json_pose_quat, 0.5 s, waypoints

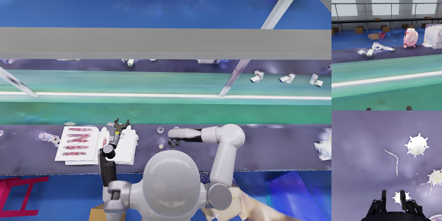R 329 -62 46, 0 0 -100, 18 98 0, 27. L 467 321 228, 95 -13 -28, -13 -99 0, 69. Camera 54 23 1224, 45 -2 -89, 0 -100 2
{"right": {"position": [0.329, -0.062, 0.046], "rotation": [0.002, 0.089, 0.996, -0.002], "gripper": 0.027}, "left": {"position": [0.467, 0.321, 0.228], "rotation": [0.039, 0.799, -0.054, 0.597], "gripper": 0.069}}

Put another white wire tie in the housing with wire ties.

{"right": {"position": [0.278, -0.052, 0.037], "rotation": [0.001, -0.017, 1.000, -0.003], "gripper": 0.028}}
